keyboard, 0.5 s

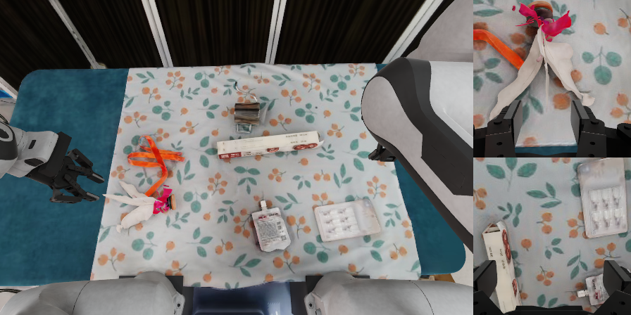R 282 542 267, -1 100 -1, -1 -1 -100, 85. L -356 699 200, 49 86 -16, -1 -17 -98, 40. Camera 839, 0 93 37, 100 0 0

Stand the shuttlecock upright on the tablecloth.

L> d24 f31 s5
